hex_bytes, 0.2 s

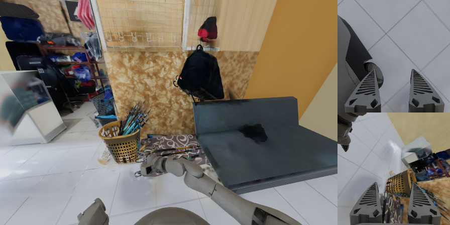R -200 607 453, -77 48 41, -18 -79 59, 119. L -339 918 169, -4 100 -6, -84 0 55, 119. Base. Head 0 27. Camera 1143, 0 46 89, 100 0 0

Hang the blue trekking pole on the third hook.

80080080080080080001F80080080080080080002A8838157C9800800
